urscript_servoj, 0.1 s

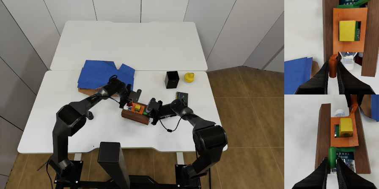R joints 17 96 -49 57 39 -99, 296 -93 110, 18 61 -77, 96 -28 0, 12. L joints -36 116 -95 -3 56 72, 376 21 120, 20 -22 -96, -93 27 -26, 12. Camera -144 -48 997, 54 0 -84, 4 -100 3
servoj([0.2899, 1.6808, -0.8618, 0.9865, 0.6723, -1.7345]) # right
rq_move(225) # right
servoj([-0.6366, 2.0261, -1.6515, -0.0453, 0.9725, 1.2646]) # left
rq_move(224) # left

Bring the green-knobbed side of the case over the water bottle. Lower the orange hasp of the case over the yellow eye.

servoj([0.3010, 1.6821, -0.8587, 0.9917, 0.6667, -1.7400]) # right
rq_move(255) # right
servoj([-0.6270, 2.0479, -1.6631, -0.0552, 0.9590, 1.2665]) # left
rq_move(255) # left
